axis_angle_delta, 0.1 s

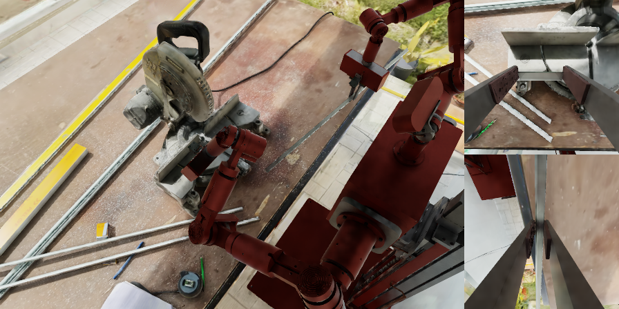R 247 -425 74, 0 0 -100, 98 -18 -1, 12. L 495 225 170, 45 -1 -89, -2 -100 0, 65. Camera 58 627 1139, 32 -43 -84, -80 -59 0

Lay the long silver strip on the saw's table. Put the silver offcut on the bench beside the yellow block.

right position: 0.0 0.0 0.0; gripper: 0.0
left position: 1.6 5.5 0.0; rotation: -0.67 0.31 0.68 0.1; gripper: 5.2
